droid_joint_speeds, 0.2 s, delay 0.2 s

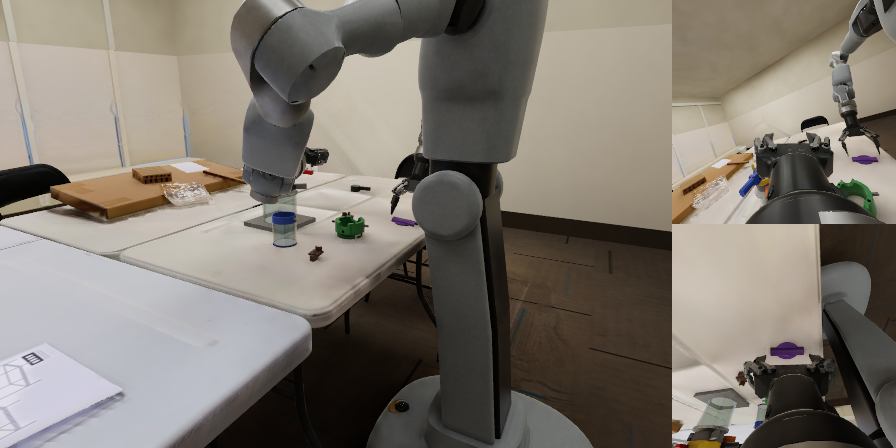R joints 24 10 -120 127 -146 17 8, 203 -191 17, 13 47 -87, -97 26 0, 100. L joints 43 -18 39 -107 -34 -43 13, 372 50 247, 31 -95 8, -88 -32 -34, 77. Camera -246 975 371, 49 -82 -29, -86 -51 0

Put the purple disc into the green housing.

[-0.04, 0.09, 0.02, -0.01, 0.04, 0.04, -0.07, 0.41, 0.00, 0.00, 0.00, 0.00, 0.00, 0.00, 0.00, 0.24]
